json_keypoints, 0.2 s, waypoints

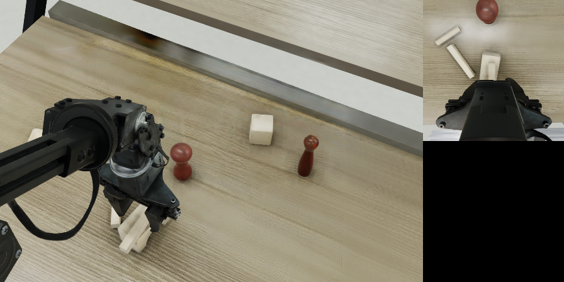R 246 31 68, 0 -1 -100, -3 -100 1, 33. Camera 13 -172 593, 54 27 -80, 44 -90 0
{"arm": {"points": [247.1, 31.9, 187.9, 247.2, 57.6, 67.7, 245.8, 4.4, 68.2]}}

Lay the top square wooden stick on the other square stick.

{"arm": {"points": [248.5, 34.3, 181.0, 247.9, 59.7, 60.9, 246.0, 7.9, 61.1]}}
